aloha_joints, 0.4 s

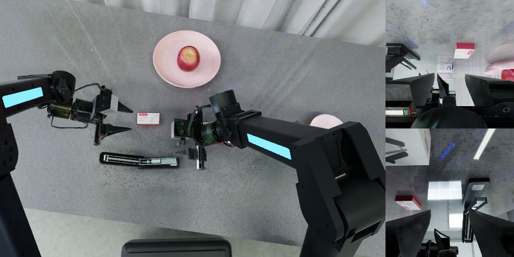R joints 21 124 65 -11 -41 -62, 337 6 57, -2 72 -69, -100 -1 2, 53. L joints 6 138 86 -46 59 101, 399 154 68, 1 -86 -51, 100 3 -2, 51. Camera 150 7 715, 33 -6 -94, 0 -100 6
[0.113, 2.415, 1.493, -0.807, 1.037, 1.759, 0.61, 0.359, 2.162, 1.133, -0.196, -0.722, -1.089, 0.62]

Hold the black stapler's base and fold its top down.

[0.188, 2.209, 1.314, -0.952, 1.032, 1.906, 0.65, 0.312, 2.135, 0.877, 0.081, -0.864, -1.110, 0.63]
